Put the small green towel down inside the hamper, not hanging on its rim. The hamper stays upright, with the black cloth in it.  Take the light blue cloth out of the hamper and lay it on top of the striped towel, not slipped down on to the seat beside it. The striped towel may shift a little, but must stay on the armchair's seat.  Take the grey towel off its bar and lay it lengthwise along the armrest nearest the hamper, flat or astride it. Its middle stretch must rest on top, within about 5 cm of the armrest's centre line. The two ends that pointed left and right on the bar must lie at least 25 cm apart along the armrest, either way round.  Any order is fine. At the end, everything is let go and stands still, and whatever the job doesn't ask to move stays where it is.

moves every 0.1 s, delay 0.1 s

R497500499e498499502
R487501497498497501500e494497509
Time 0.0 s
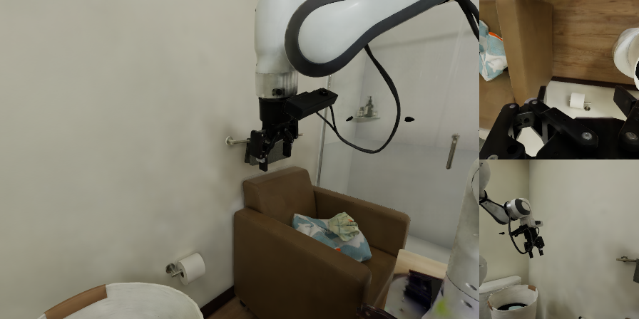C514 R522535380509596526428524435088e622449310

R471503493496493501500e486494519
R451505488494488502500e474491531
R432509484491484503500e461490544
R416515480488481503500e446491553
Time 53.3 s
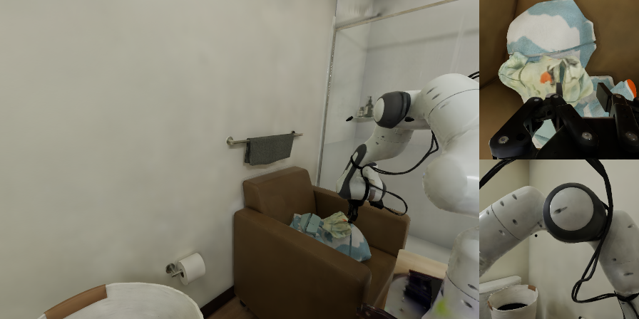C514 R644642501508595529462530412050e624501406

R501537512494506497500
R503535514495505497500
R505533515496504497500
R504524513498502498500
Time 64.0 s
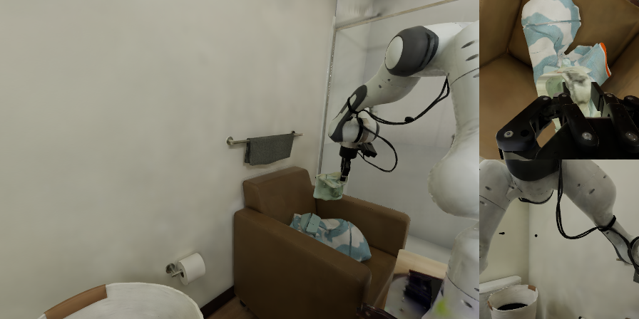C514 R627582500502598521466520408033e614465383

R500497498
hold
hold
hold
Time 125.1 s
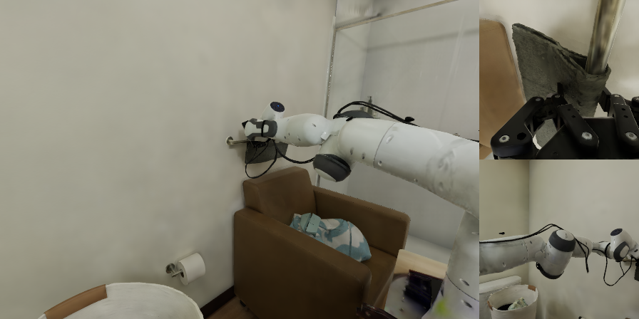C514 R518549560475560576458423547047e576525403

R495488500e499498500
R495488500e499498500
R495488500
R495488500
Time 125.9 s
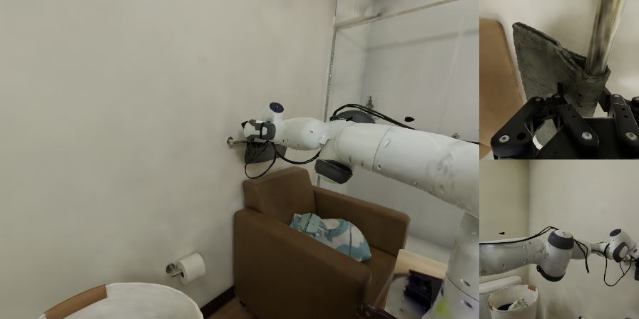C514 R518549560476559577458422546047e575526403

R496488500e500494500
R496488500
R497492499
R499494499501499503500
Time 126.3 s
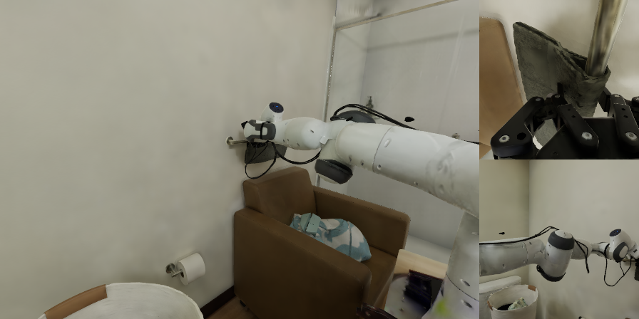C514 R518549560476559577458422546047e575526403

R500496498
R501499497
R502502497
R503504496
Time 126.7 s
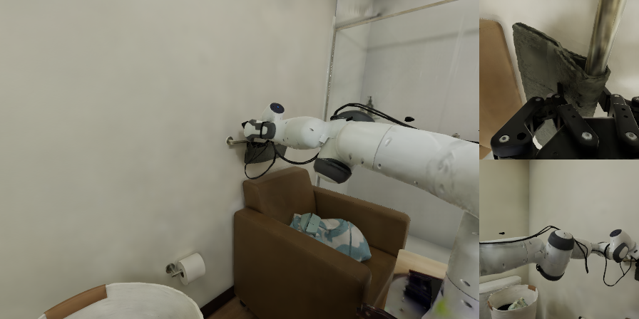C514 R518549560475558578459421546047e575525402

R503504496
R503504496
R503503496
R503503496
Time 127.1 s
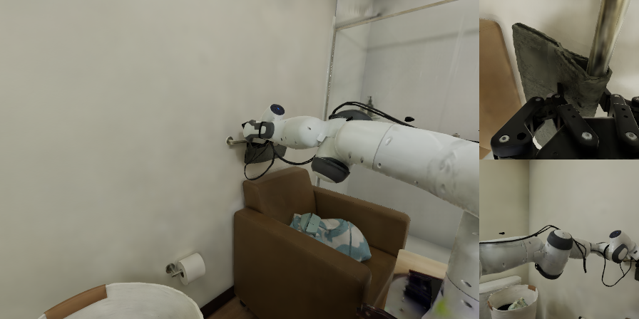C514 R518549560475557578459420544047e572524401

R503503496
R504504496
R504504497
R505504498
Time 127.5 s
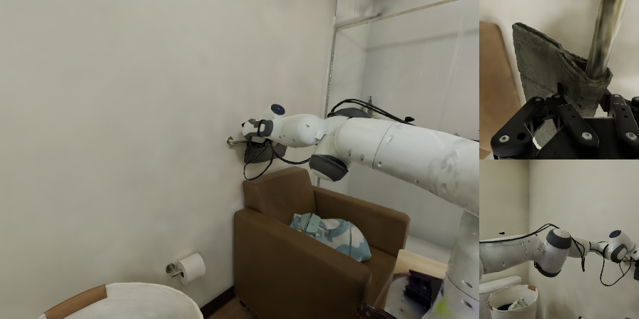C514 R517549559474557578460420544047e570523400

R506504499
R507504500
R507504501
R507504502
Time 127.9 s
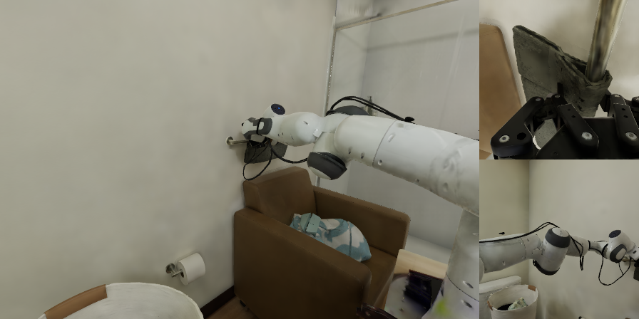C514 R517549558473557578459420545047e569522399

R507504502
R507504502
R507504502
R507503502
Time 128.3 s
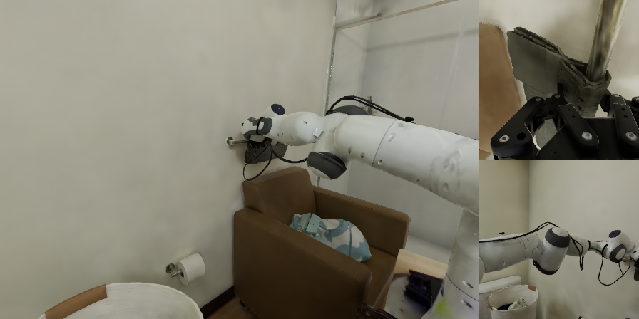C514 R517549558473557578459420545047e569522399

R507503502
R507503502
R507503502
R507502503
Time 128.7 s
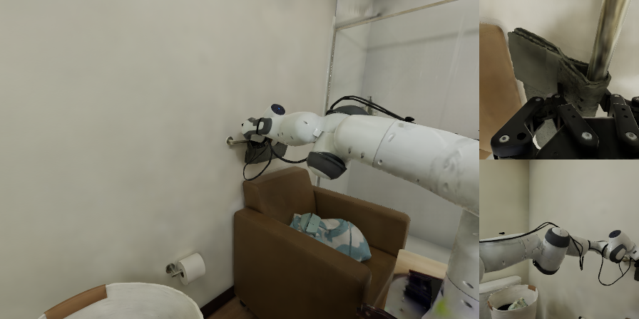C514 R517549558473557578459420545047e569522399

R506502502
R506502502
R506502502
R507502502
R507503501
R508502500
R509502499
R509501499
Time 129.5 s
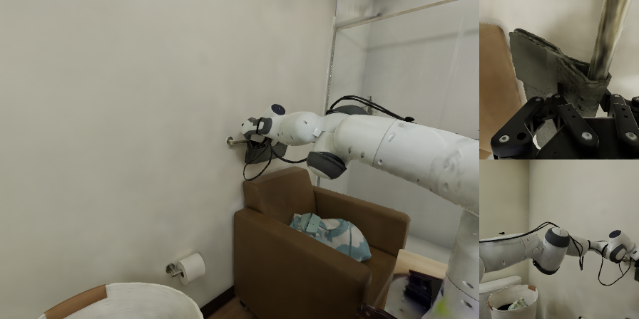C514 R518549558473557577459420545047e569521399

R509501499
R510501498
R510501498
R510501498
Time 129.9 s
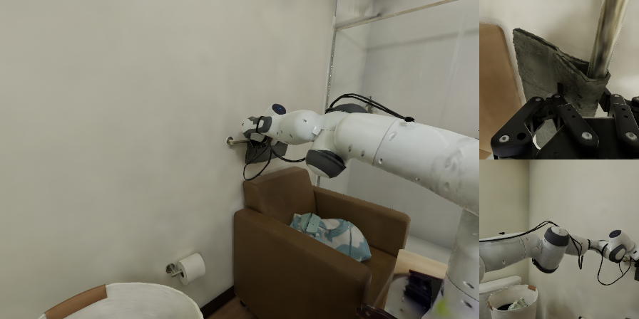C514 R518549558473557577459420544047e568520398

R510501498
R509501498
R509501498
R508501498
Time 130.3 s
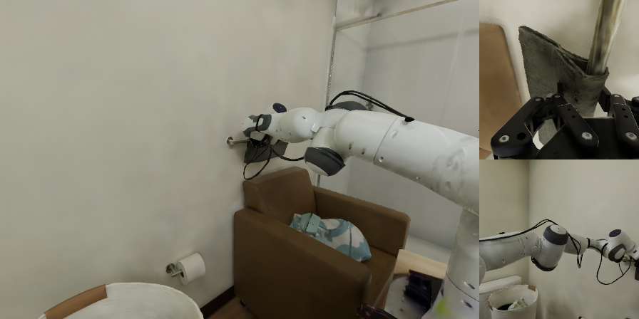C514 R519548557473557577459420545047e567518397

R508500498
R508501499
R507501499
R507501500
